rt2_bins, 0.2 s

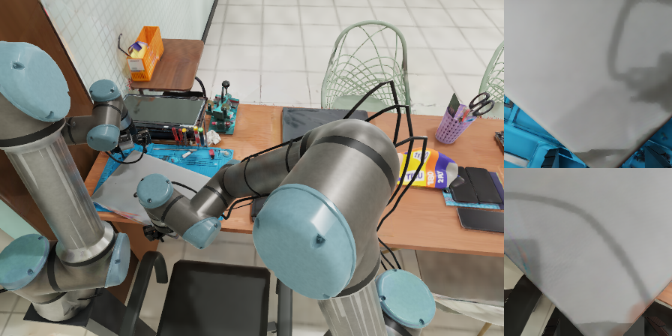R 189 154 19, 14 8 -99, 45 -89 -1, 71. L 488 375 20, 12 6 -99, -45 89 0, 73. Camera -219 -116 887, 61 6 -79, 9 -100 0

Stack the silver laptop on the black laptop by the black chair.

0 128 128 127 128 129 128 74 128 128 128 128 128 128 73
